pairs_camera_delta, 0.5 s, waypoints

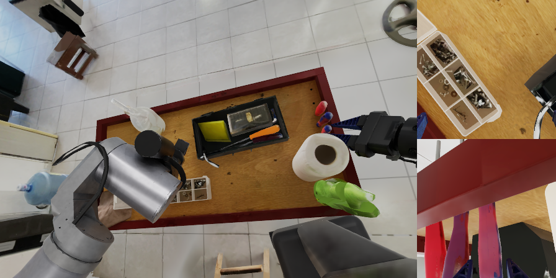R 360 -24 577, -39 -11 91, -50 86 -11, 29. L -97 87 556, -1 10 100, 47 -88 9, 102. Camera 703, -29 -26 -92

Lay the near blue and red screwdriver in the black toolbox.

R: position x=-7 y=-2 z=+15 rotation rx=-0.1 ry=+0.3 rz=+0.3 grip=-29 | L: position x=+0 y=+0 z=+0 grip=+1
